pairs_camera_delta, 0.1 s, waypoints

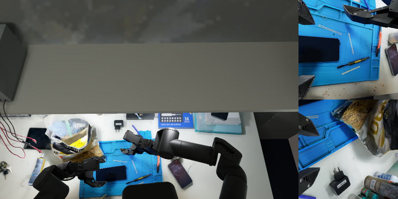R -132 239 1258, -62 9 78, 38 -83 41, 67. L -221 371 1162, 58 30 76, 14 88 -45, 97. Camera 1296, -1 -45 -89

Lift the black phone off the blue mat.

R: position x=-8 y=+49 z=-15 rotation rx=-1.0 ry=-2.3 rz=-6.7 grip=+18 | L: position x=-11 y=-1 z=-1 rotation rx=+0.1 ry=-0.3 rz=-0.3 grip=+3
